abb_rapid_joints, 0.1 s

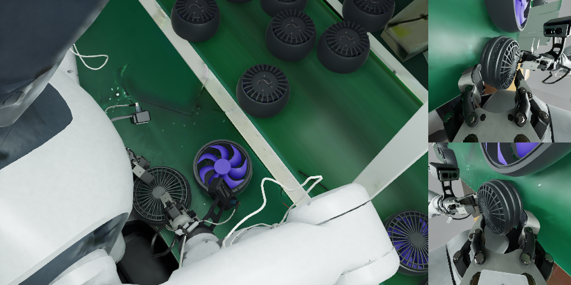R joints 9 -78 -81 -120 54 -24 -40, 178 -29 55, 11 76 -64, 15 -64 -75, 72. L joints 15 -49 64 -115 -31 -20 43, 165 68 57, 33 -80 -51, 2 -53 85, 65. Camera 92 -301 1025, 24 33 -92, 81 -58 0
T_ROB_R: MoveAbsJ [9.4,-77.8,-80.6,-119.8,53.9,-24.0,-39.9], vmax, fine, tool0;
T_ROB_R: g_MoveTo 72.0;
T_ROB_L: MoveAbsJ [14.8,-48.8,63.8,-114.7,-30.8,-19.6,42.6], vmax, fine, tool0;
T_ROB_L: g_MoveTo 64.7;

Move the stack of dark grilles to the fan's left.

T_ROB_R: MoveAbsJ [9.7,-77.9,-79.7,-120.3,53.5,-24.6,-39.7], vmax, fine, tool0;
T_ROB_R: g_MoveTo 70.0;
T_ROB_L: MoveAbsJ [14.4,-49.0,63.5,-115.5,-30.5,-20.2,42.3], vmax, fine, tool0;
T_ROB_L: g_MoveTo 61.2;
